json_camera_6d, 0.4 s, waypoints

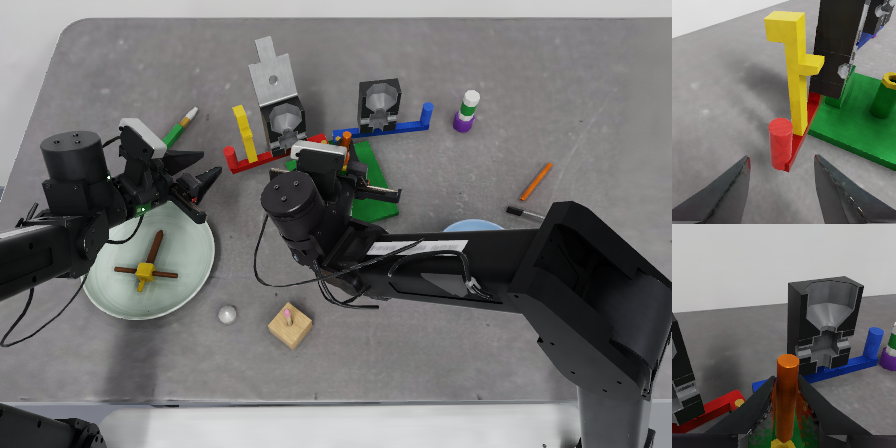R 13 -106 692, 19 -75 64, 98 18 -8, 11. L -188 -86 715, 61 -40 69, 74 60 -31, 35. Camera 713, 0 -46 -89
{"right": {"position": [0.013, -0.106, 0.692], "rotation": [0.051, -0.640, -0.767, 0.981, 0.178, -0.083], "gripper": 0.011}, "left": {"position": [-0.188, -0.086, 0.715], "rotation": [0.284, -0.697, -0.659, 0.742, 0.595, -0.309], "gripper": 0.035}}

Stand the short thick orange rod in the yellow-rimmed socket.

{"right": {"position": [0.010, -0.106, 0.699], "rotation": [0.042, -0.611, -0.790, 0.979, 0.183, -0.090], "gripper": 0.000}, "left": {"position": [-0.188, -0.086, 0.715], "rotation": [0.285, -0.696, -0.659, 0.741, 0.596, -0.309], "gripper": 0.036}}
